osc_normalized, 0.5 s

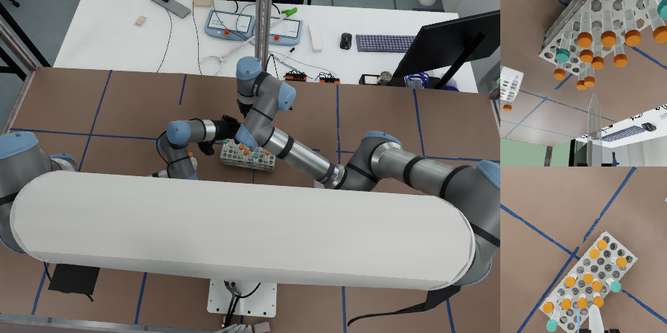R 522 20 320, -1 -1 -100, -82 -57 1, 21. L 513 32 293, 45 -69 -56, 83 56 -3, 15. Camera -151 -27 1394, 42 3 -91, 7 -100 0

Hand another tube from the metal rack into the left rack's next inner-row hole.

[0.004, -0.017, 0.065, 0.000, 0.000, 0.000, 0.18, 0.000, 0.000, 0.000, 0.000, 0.000, 0.014, 1.00]
